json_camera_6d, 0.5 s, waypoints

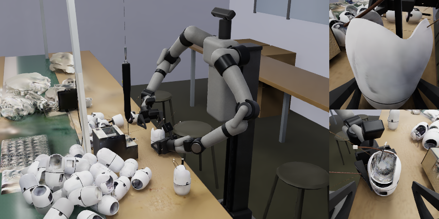R -54 82 1974, 35 62 -70, -93 12 -36, 86. L -33 169 1950, -69 -1 73, 71 -24 66, 68. Camera 857, 0 -94 -34
{"right": {"position": [-0.054, 0.082, 1.974], "rotation": [0.139, -0.774, -0.617, -0.926, 0.120, -0.359], "gripper": 0.086}, "left": {"position": [-0.033, 0.169, 1.950], "rotation": [-0.166, -0.971, -0.173, 0.708, -0.240, 0.664], "gripper": 0.068}}

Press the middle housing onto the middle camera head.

{"right": {"position": [-0.049, 0.077, 1.984], "rotation": [0.096, -0.764, -0.638, -0.965, 0.087, -0.249], "gripper": 0.088}, "left": {"position": [-0.033, 0.169, 1.950], "rotation": [-0.166, -0.971, -0.173, 0.708, -0.240, 0.665], "gripper": 0.060}}
